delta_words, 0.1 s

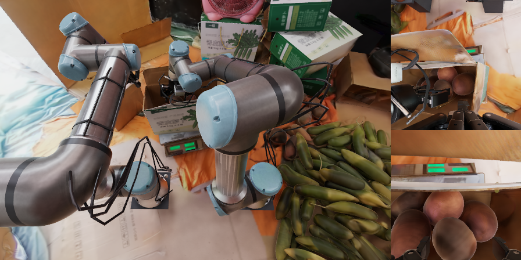R -118 835 623, -15 99 -2, -97 -15 -17, 87. L -255 663 580, 37 93 6, -91 38 -16, 0. Camera 1128, -2 88 47, 100 2 0

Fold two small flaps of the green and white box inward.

R right 3 up 85 tipaway 0 close 3 L right 0 close 1
